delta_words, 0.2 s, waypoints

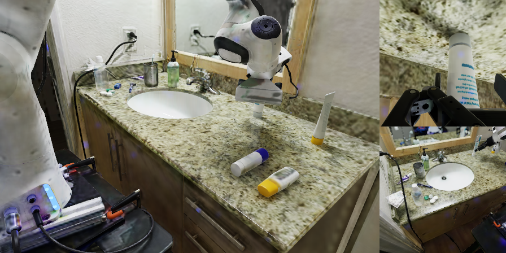R 256 294 861, 22 71 66, -95 0 31, 70. Camera 373, 1 43 90, 100 -2 0

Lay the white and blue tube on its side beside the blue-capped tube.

R right 10 down 15 away 18 ccw 2 tipleft 1 open 1
